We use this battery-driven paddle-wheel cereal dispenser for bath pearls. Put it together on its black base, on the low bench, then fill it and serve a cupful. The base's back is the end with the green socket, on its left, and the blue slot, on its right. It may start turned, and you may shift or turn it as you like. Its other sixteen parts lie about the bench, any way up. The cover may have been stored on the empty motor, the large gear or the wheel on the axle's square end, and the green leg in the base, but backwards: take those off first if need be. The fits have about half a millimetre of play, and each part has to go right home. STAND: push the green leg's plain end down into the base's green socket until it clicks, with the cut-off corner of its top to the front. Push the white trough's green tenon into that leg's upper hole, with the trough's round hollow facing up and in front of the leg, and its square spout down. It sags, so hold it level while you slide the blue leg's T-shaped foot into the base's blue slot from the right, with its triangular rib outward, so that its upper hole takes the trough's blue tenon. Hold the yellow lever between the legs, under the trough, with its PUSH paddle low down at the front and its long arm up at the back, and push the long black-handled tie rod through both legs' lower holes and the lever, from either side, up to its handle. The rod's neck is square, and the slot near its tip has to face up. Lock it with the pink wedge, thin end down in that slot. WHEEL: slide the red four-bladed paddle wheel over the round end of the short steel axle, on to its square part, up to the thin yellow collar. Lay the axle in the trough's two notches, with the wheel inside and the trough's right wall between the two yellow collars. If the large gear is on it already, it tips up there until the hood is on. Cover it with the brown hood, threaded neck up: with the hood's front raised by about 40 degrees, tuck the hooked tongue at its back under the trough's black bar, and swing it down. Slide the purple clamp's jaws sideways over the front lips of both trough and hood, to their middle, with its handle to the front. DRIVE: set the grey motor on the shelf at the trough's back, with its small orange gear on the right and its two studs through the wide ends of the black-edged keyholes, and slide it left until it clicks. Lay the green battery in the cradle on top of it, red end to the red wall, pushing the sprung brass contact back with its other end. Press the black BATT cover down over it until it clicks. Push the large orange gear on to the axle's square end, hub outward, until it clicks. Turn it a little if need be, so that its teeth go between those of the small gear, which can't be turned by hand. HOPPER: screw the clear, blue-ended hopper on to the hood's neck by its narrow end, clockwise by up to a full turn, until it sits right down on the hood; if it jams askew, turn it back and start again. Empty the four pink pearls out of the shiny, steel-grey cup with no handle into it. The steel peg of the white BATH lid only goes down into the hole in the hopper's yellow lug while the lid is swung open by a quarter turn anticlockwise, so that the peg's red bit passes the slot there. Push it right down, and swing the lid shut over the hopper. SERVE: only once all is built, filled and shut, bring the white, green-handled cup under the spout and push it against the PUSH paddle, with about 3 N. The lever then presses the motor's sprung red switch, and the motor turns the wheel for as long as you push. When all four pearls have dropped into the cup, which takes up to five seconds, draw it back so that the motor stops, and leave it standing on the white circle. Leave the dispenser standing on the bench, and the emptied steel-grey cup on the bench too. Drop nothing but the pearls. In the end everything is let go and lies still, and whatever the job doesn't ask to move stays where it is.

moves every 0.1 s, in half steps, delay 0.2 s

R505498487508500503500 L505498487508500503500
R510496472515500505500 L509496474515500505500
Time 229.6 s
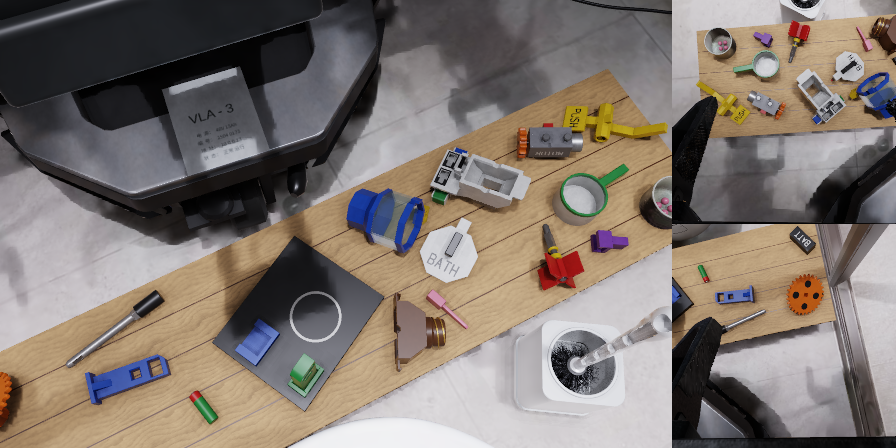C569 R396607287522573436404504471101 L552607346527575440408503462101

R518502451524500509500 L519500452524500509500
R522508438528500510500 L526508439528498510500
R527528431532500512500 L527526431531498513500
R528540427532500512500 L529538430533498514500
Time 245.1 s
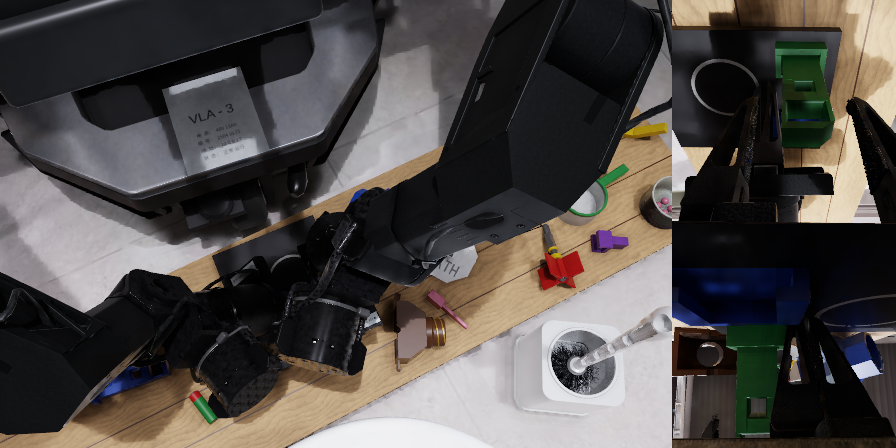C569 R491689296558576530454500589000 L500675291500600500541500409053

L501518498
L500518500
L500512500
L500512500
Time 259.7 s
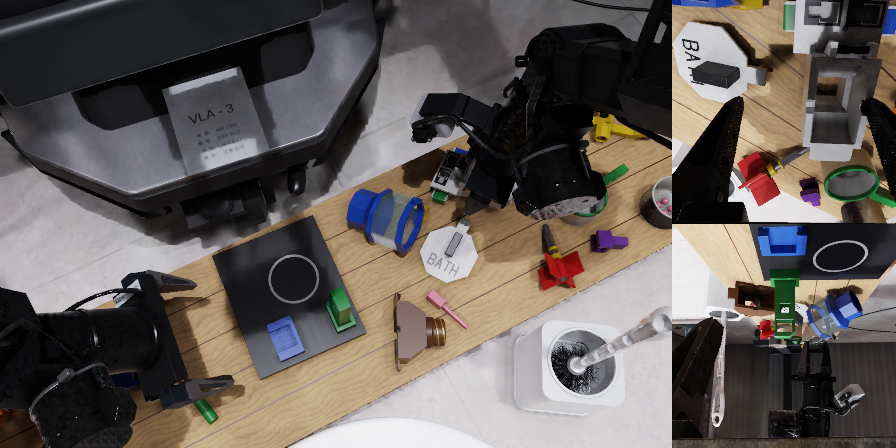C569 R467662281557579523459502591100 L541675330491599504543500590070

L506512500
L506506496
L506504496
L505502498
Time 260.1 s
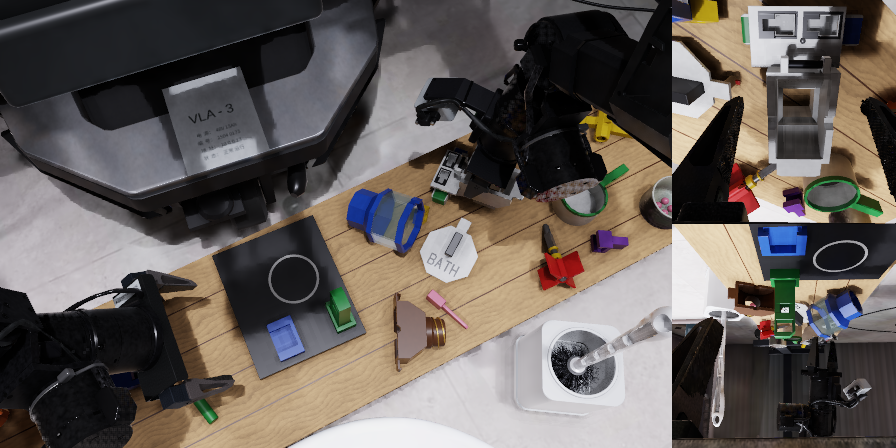C569 R467662281557579523459502591100 L542678334491599505544500590070

L504502499
L504500499
L504500499
hold
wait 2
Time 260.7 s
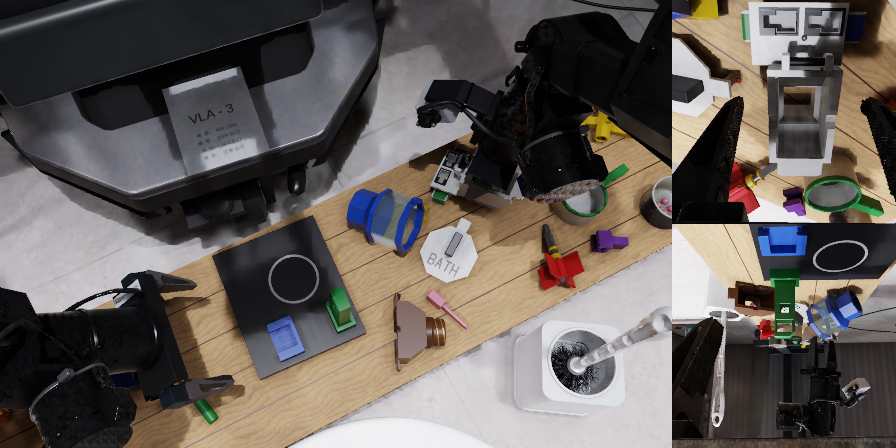C569 R467662281557579523459502591100 L543678334491600505544500590070

hold
L498516499
L497528501
L496534505
L499522504
L499516502
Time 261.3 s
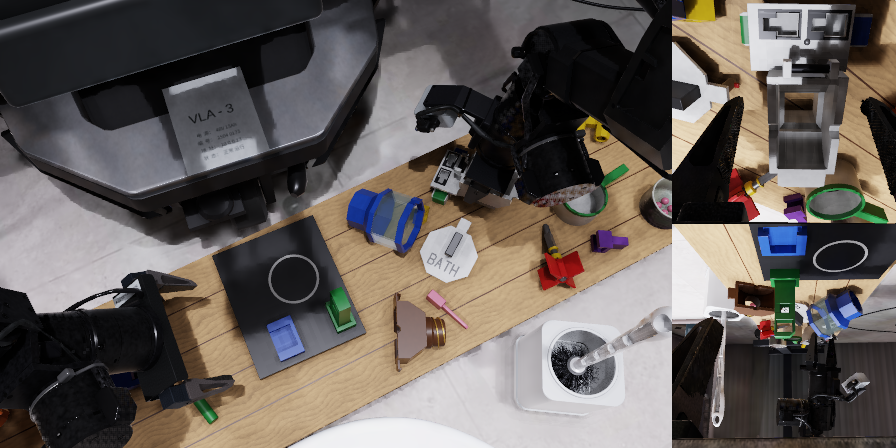C569 R467662281557579523459502591100 L543681334491600504544500590070

L498516499
L497518501
L497516501
L497510501
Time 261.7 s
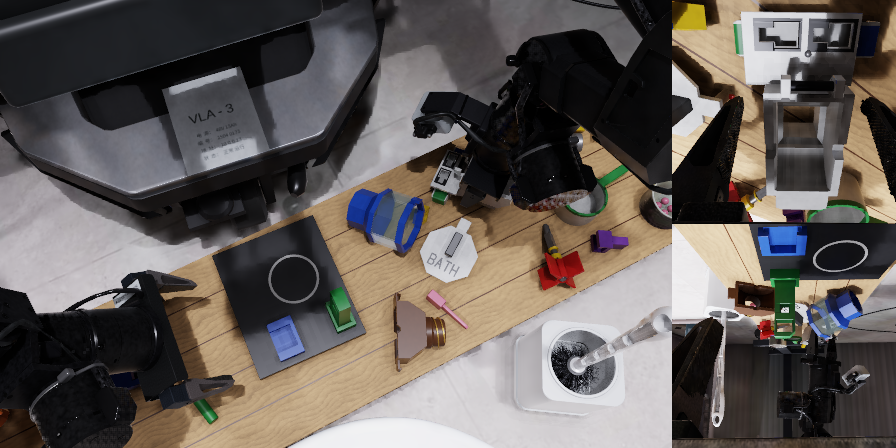C569 R467662281557579523459502591100 L542684334491600505544500590070

L499512502
L499514504
L499510504
L499504502500500500460
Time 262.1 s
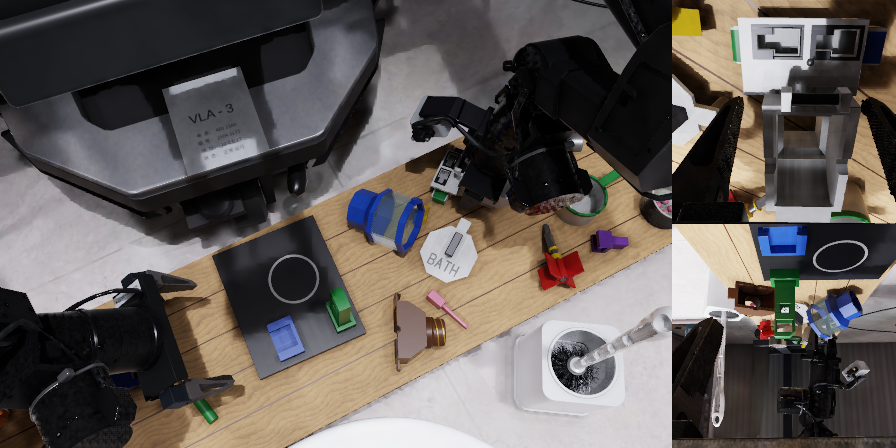C569 R467662281557579523459502591100 L542687334491600504544500590070

L500502500500500500460
L500502500499500502460
L499500502500500500460
L499500502500500500460
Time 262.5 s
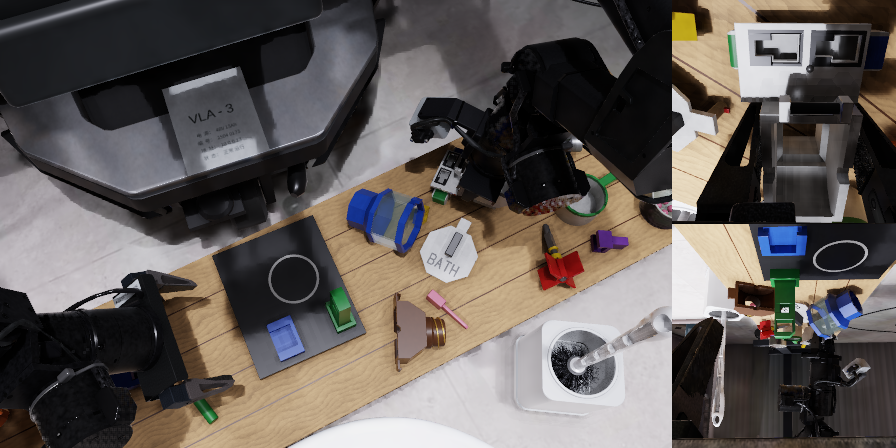C569 R467662281557579523459502591100 L542688334491600504544500590043

L497500501500502500460
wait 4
L497484501
L496464501
L497428497
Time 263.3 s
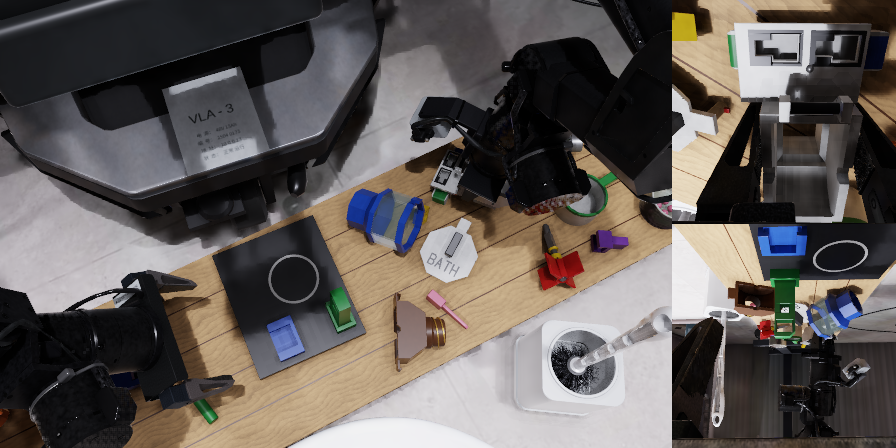C569 R467662281557579523459502591100 L542687334491599504544500590043

L499404491
L485396482499484497490
L473400475499468496490
L451432459498454495490
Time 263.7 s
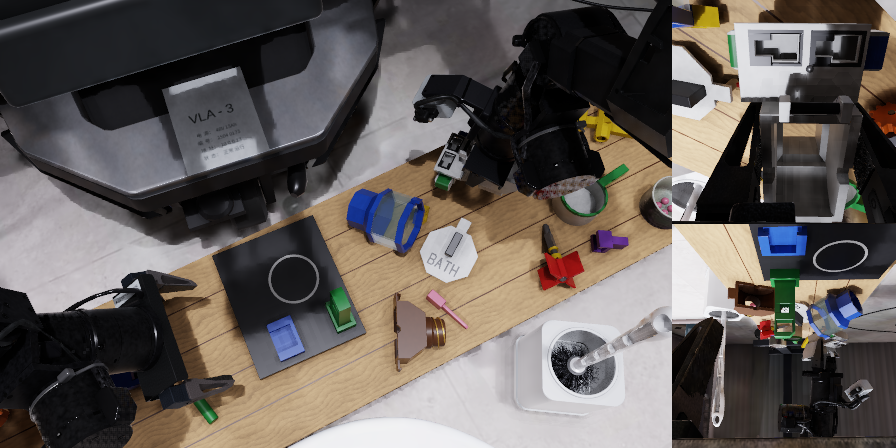C569 R467662281557579523459502591100 L541675334491600505542499591043

L444464450498444493490
L435482449498442493490
L436484454496442492490
L434482453493442495490
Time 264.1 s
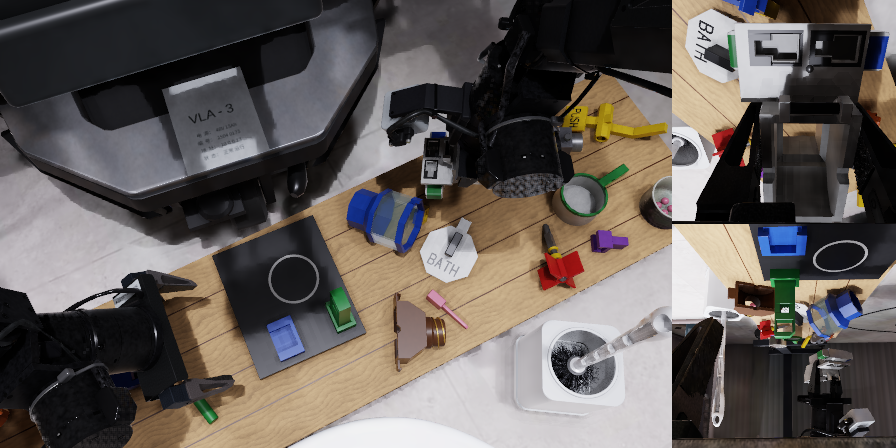C569 R467662281557579523459502591100 L533664328496600504506496600043

L434482453493442495490
L436484454493442495490
L436484454491442497490
L437484456489440496490
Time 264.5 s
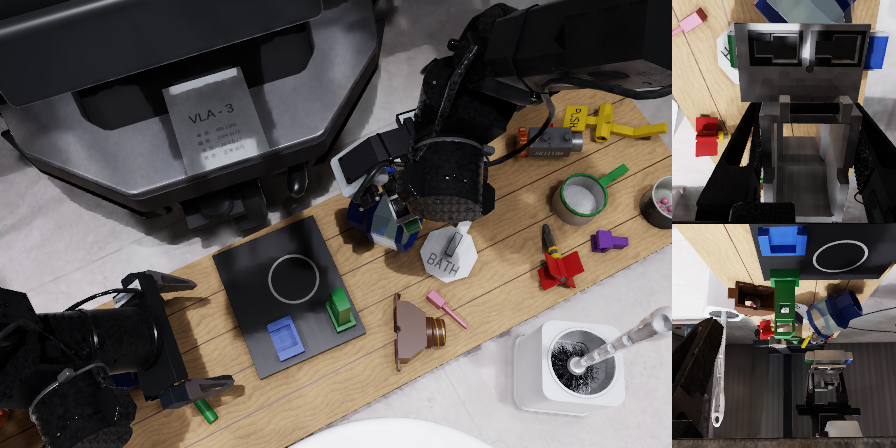C569 R467662281557579523459502591100 L522661320501600501461500592043

L437484456488442498490
L435484455487442500490
L437484456487440502490
L437482456484442503490
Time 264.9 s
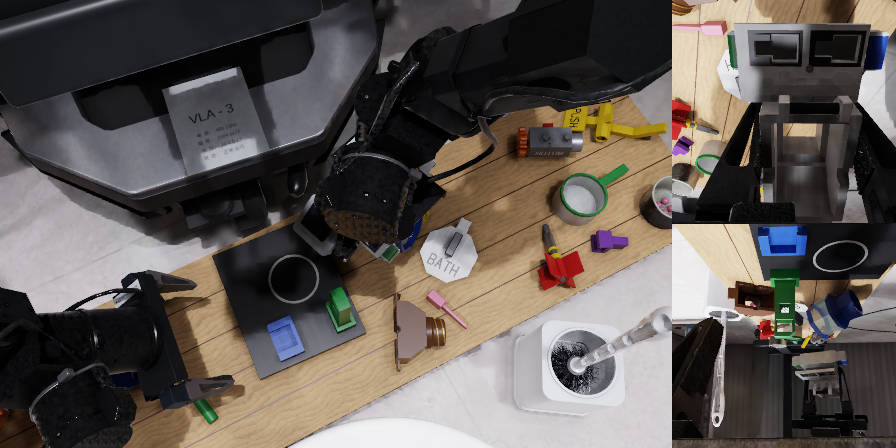C569 R467662281557579523459502591100 L510659312505600495424507565043

L439482457484442503490
L439484457483442505490
L439484457483442507490
L441484457482442508490
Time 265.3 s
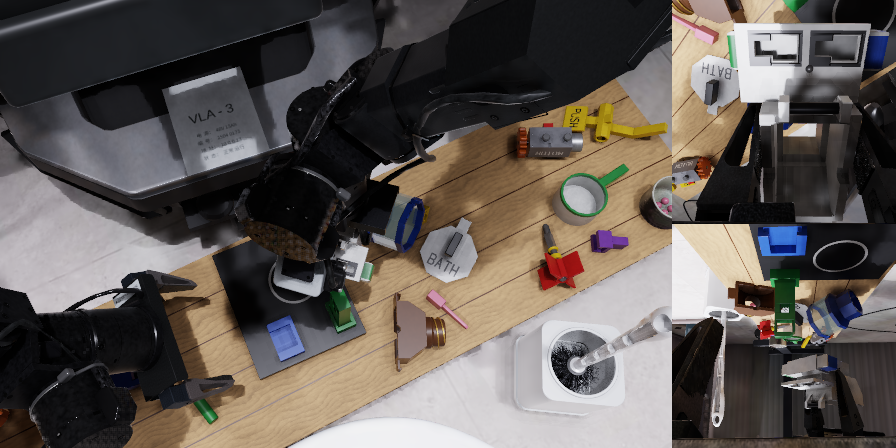C569 R467662281557579523459502591100 L499656304508599488404511525043

L440482459481442510490
L441494457480442510490
L441508457479442512490
L465558474489466507490
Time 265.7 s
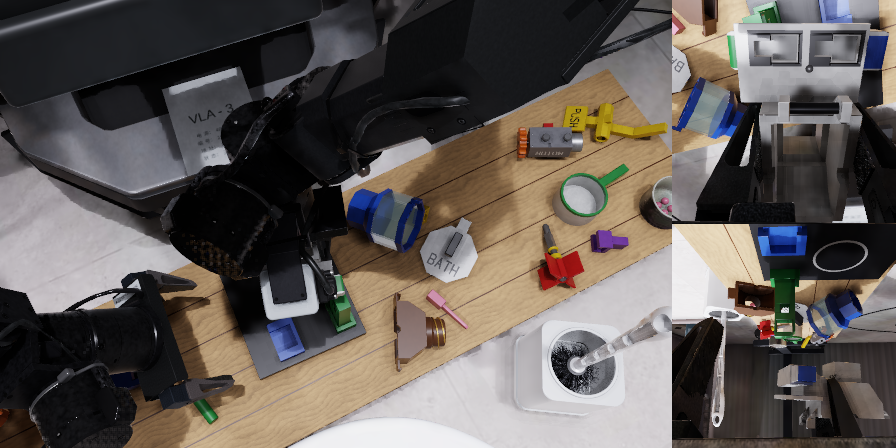C569 R467662281557579523459502591100 L488654296510597480402506480043

L488600487495488502490
L509592499
L514560503
L510516497
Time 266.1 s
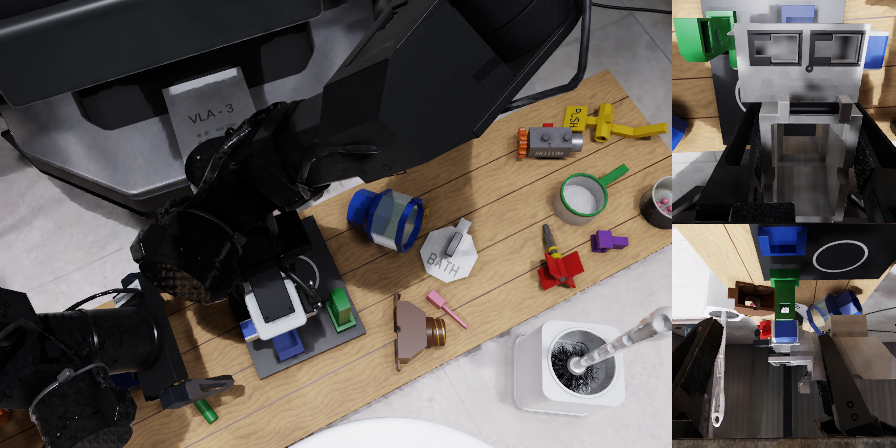C569 R467662281557579523459502591100 L482666293511596475408500461043

L512498496
L516496497
L514494497
L509494493
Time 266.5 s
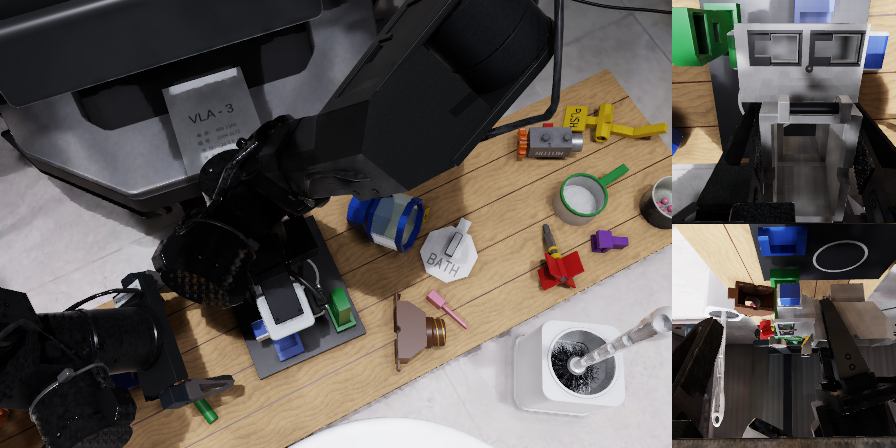C569 R467662281557579523459502591100 L483671294511596476408501460043

L507494492
L505494491
L505494491
L505494491
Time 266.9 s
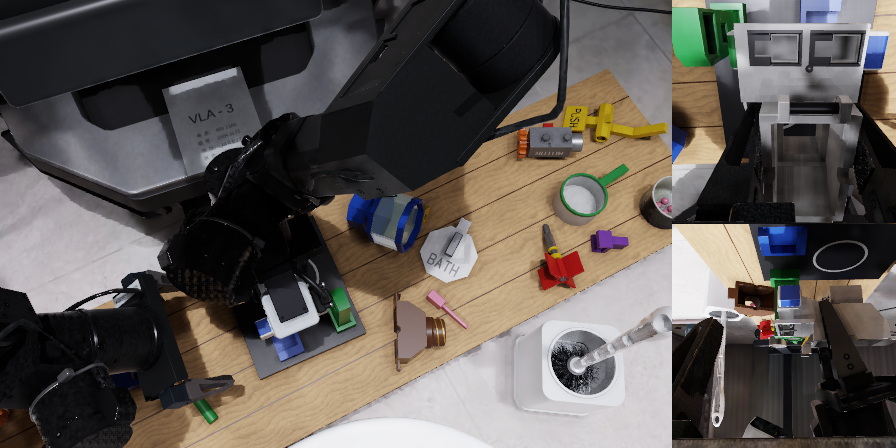C569 R467662281557579523459502591100 L484671294511596476408501460043

L504496495
L503498497
hold
hold
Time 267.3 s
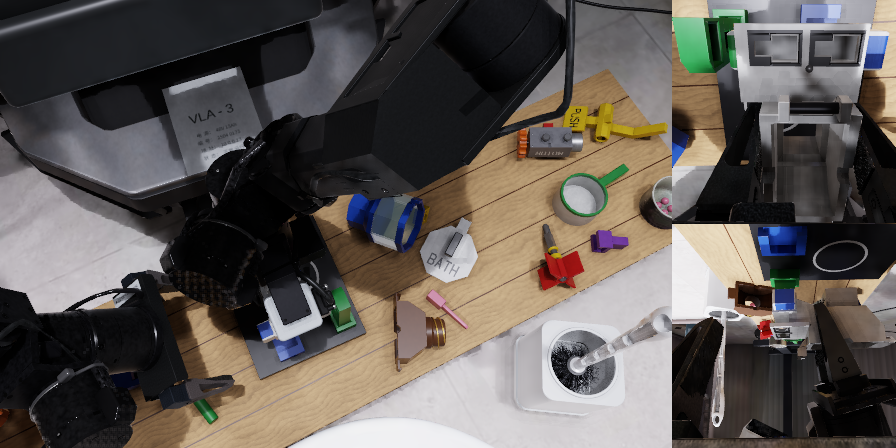C569 R467662281557579523459502591100 L484671293511596475409500459043

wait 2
L502498501502500501490
L506498502
L508496501502500501490
L508498501
L504498499
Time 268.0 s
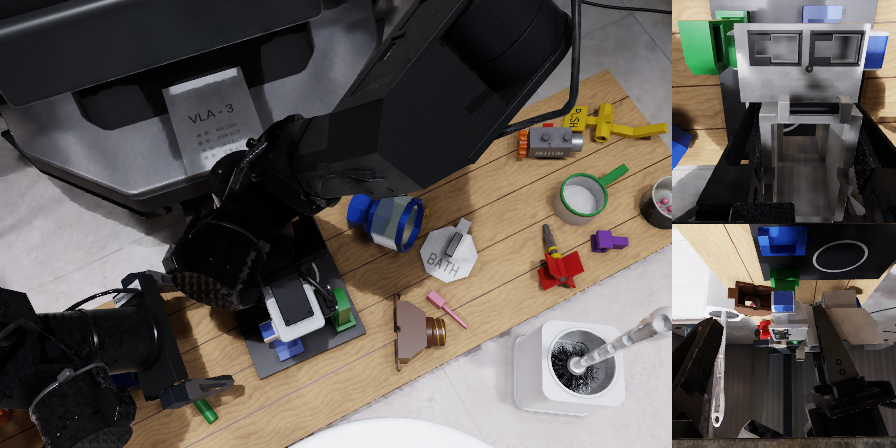C569 R467662281557579523459502591100 L485670293511596476409500459043

hold
hold
hold
L501500504
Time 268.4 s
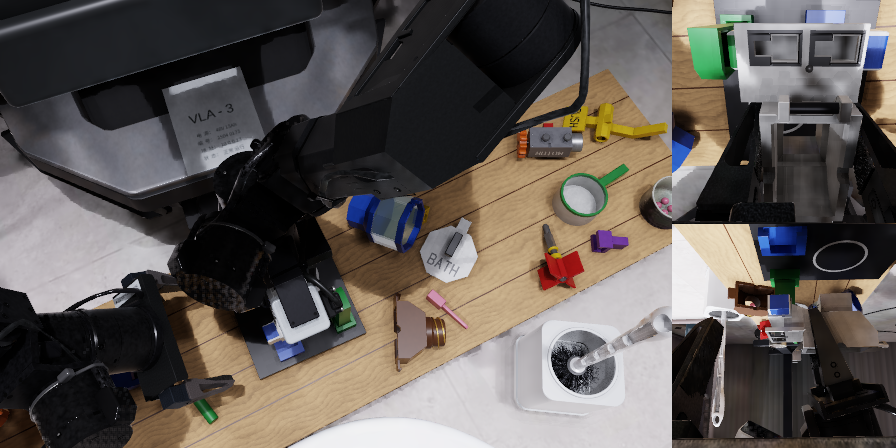C569 R467662281557579523459502591100 L486670293511596476409500459043

L502500505
L502500505
hold
L504500499
L506500500
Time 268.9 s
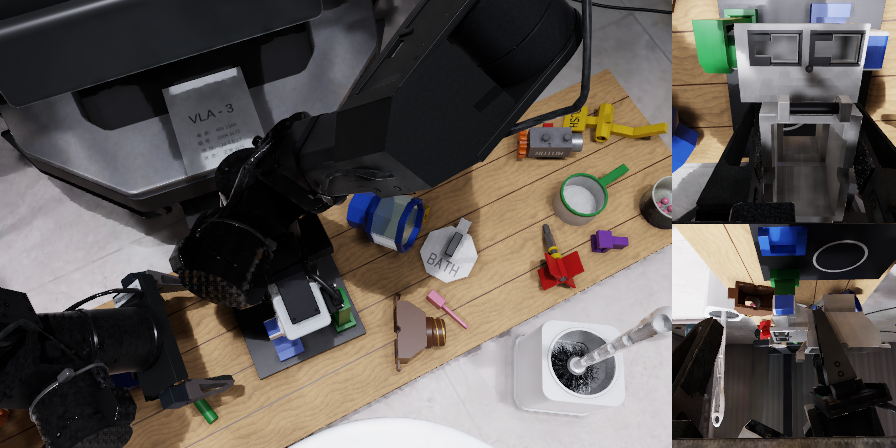C569 R467662281557579523459502591100 L486670294511597477408501460043

L508500501
L506500502
L506500502
L506500502
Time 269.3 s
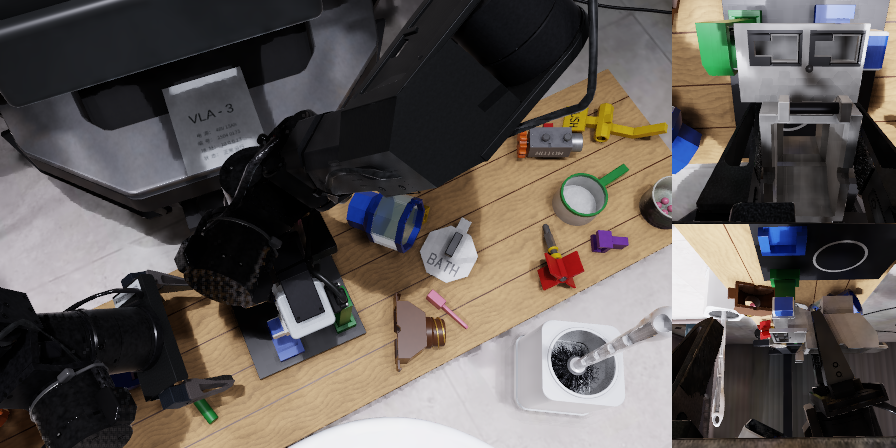C569 R467662281557579523459502591100 L487670294511597477409501460043

L506502502
hold
hold
hold
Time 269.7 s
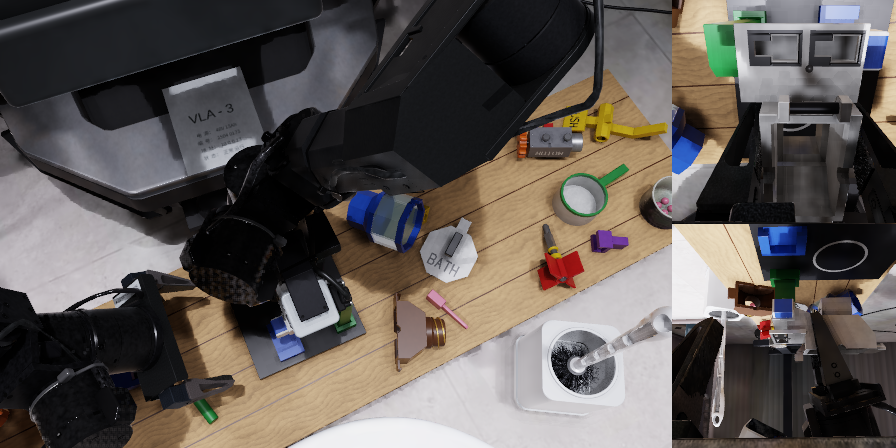C569 R467662281557579523459502591100 L488670294511597476409500460043

L504500501
L506502502
L508502503
L508502503
L508502503
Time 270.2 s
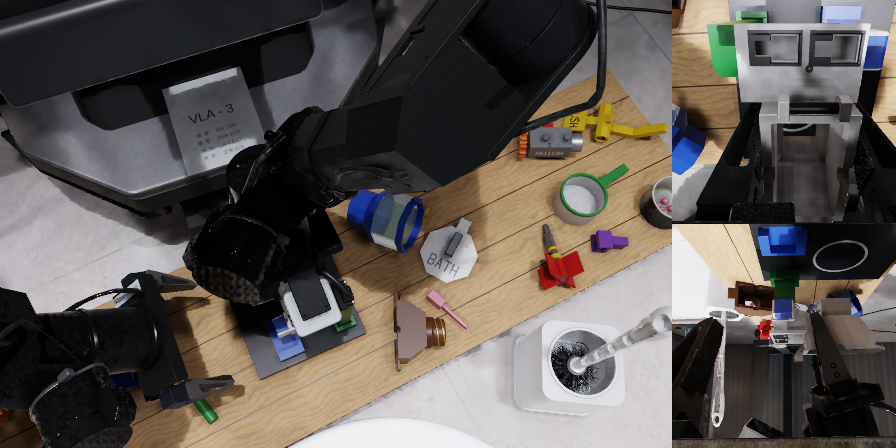C569 R467662281557579523459502591100 L488670295511597476409500460043

L506502502
hold
hold
hold
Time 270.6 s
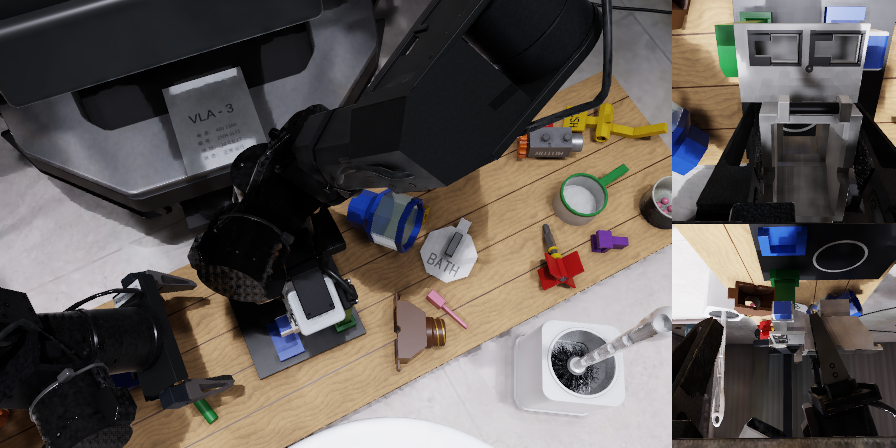C569 R467662281557579523459502591100 L489670295511597476409500460043

L504504501
L508504503
L508504503
L505504504
L505504504
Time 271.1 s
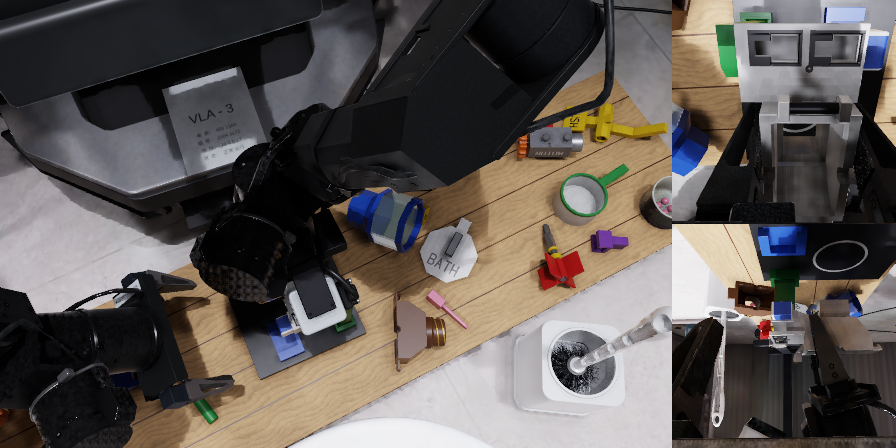C569 R467662281557579523459502591100 L489670295510597476409499460043

L505504504
L503504503
L504504501
L504504501
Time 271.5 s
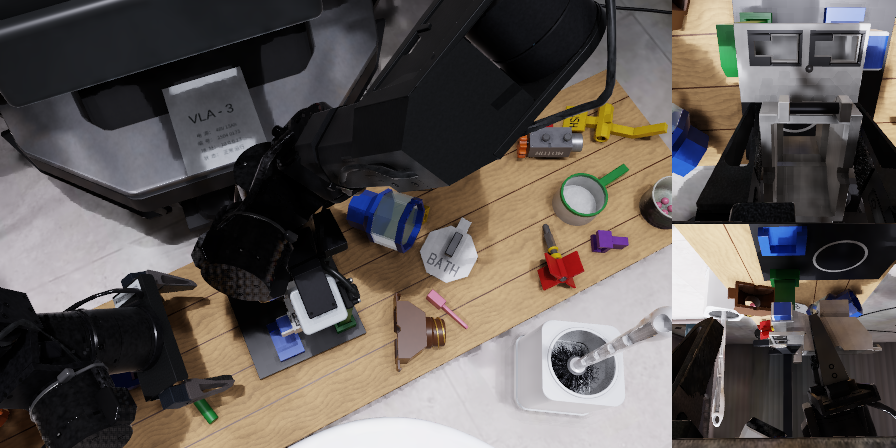C569 R467662281557579523459502591100 L489670295510597476409499459043

L504502501
L504502501
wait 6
R496502499490486503500
R492504497482472504500
R489508496473458505495
R491508490465448502495
R488512493464444504492
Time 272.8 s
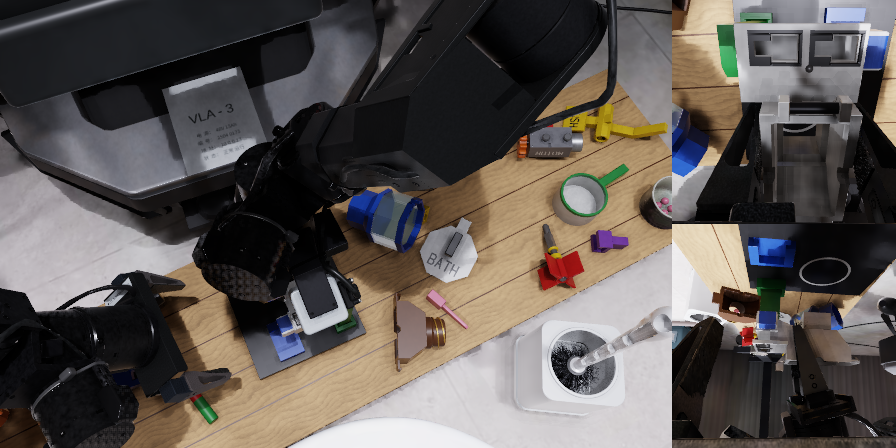C569 R464664282551583525446508584099 L490670295510597476409499459043

R487514495466444505495
R487514495470442506493
R488512493472440507495
R488512493474440508494
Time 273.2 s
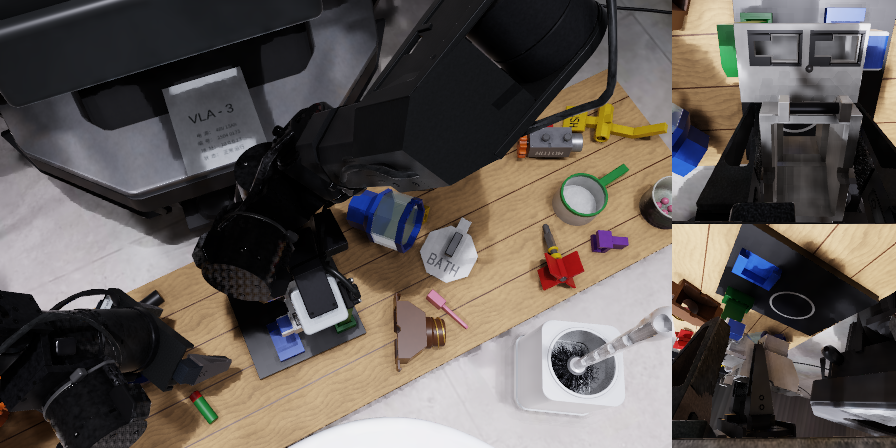C569 R461667281539590521418524552091 L490670295510597476409499459043

R488510493476440506500
R487510495478438507494
R487512495480438508495
R487512495482438508493
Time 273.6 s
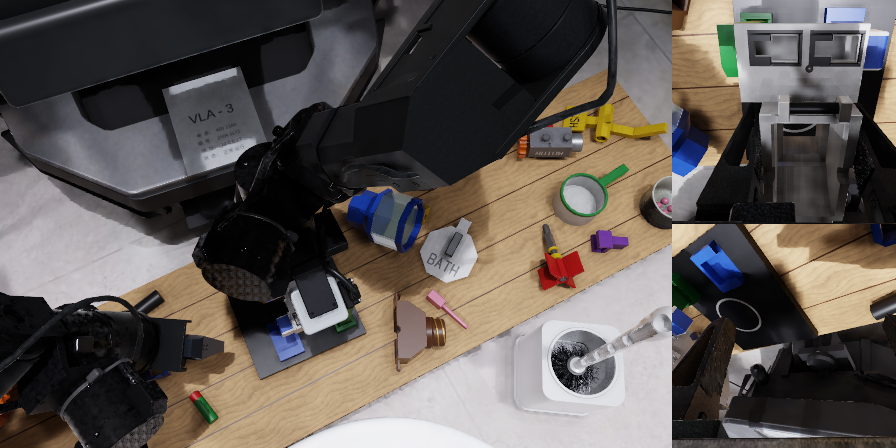C569 R457669279525595518403525506084 L490670295510597476409499459043

R488512493482438508495
R488512493486436510494
R487512495488436510500
R488512493490436511494
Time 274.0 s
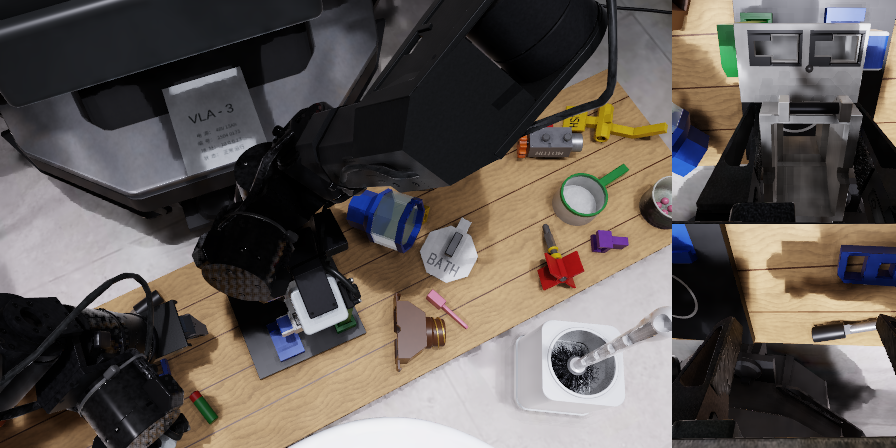C569 R453671278512598514410516459077 L490670295510597476409499459043

R487512495491436512500
R489512494493436512500
R489512496494436511500
R489512494496436511500
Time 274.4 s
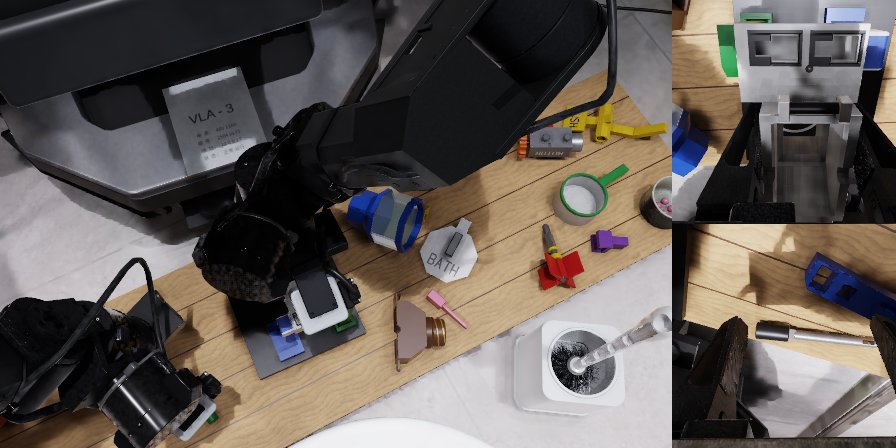C569 R449674277498600509438506421071 L490670295510597476409499459043

R487512495497436514500
R487512495501436515500
R487512495503436516500
R488512493503436516500
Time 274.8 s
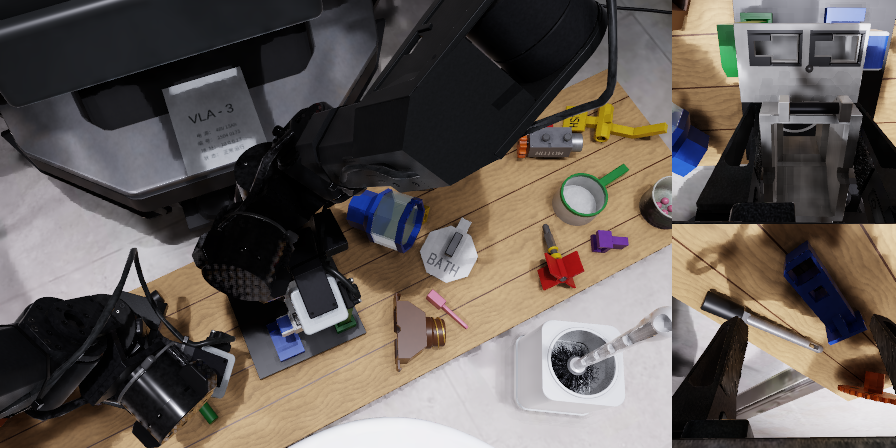C569 R446676276486599503481500402071 L490670295510597476409499459043

R489512494503438516500
R489516494502454513500
R490520492501470509500
R494518494499486504500
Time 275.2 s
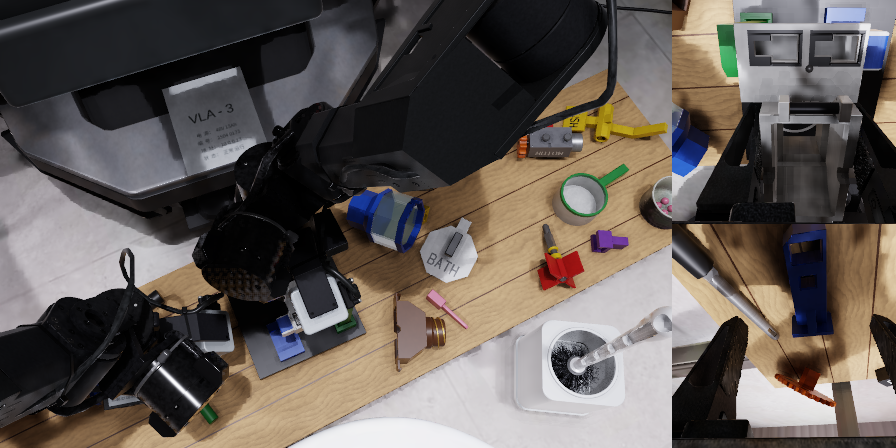C569 R442679274475597496526503403071 L490670295510597476409499459043

R498514495
R501508498
hold
hold
